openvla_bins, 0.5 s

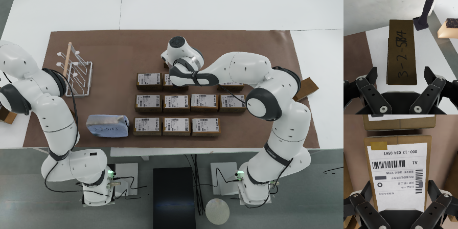R 25 -198 1256, 0 34 94, 4 -94 34, 88. L -915 -138 1076, -15 82 55, -96 -26 11, 88. Camera 1135, -1 -37 -93

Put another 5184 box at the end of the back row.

133 108 79 113 100 129 255 125 147 141 128 128 128 255
